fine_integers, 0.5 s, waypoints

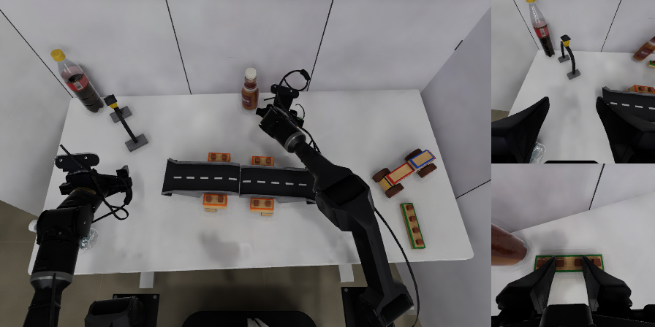R 561 -117 36, 61 -21 -76, -34 -94 0, 45. L 302 334 192, 74 7 -66, 8 -100 -1, 79. Camera 2 13 852, 43 -1 -90, -2 -100 0
56105,-11715,3649,28036,-4872,10354,4479,30239,33362,19171,-28236,-1004,-12668,7858

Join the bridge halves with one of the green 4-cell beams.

49528,-4908,11027,28625,-3538,10424,3310,29941,33158,18410,-28454,-1103,-12480,7962
